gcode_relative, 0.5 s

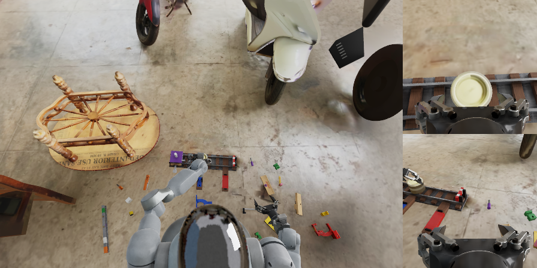R 297 -338 240, 78 20 -59, 24 -97 -1, 97. L 607 27 86, 51 -5 -86, -9 -100 1, 97. Camera 46 17 1541, 47 1 -88, 0 -100 -1

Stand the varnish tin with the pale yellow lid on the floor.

T2 G91 G1 X5.1 Y-1.2 Z-9.4 A0.0 B-0.1 C0.0 S92.3
